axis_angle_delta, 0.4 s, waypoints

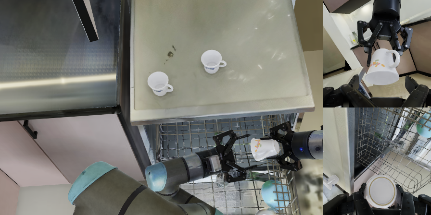R 559 -156 -559, 30 65 -69, -82 -20 -54, 55. L 560 -111 -574, 31 -93 -22, -88 -19 -43, 87. Camera -1 10 713, 49 10 -87, -1 -99 -12

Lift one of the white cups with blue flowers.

right position: 0.1 -0.2 -0.7; rotation: -0.83 0.37 -0.42 2.9; gripper: 1.5
left position: 2.5 4.5 1.6; rotation: -0.18 0.93 0.32 22.9; gripper: 8.7
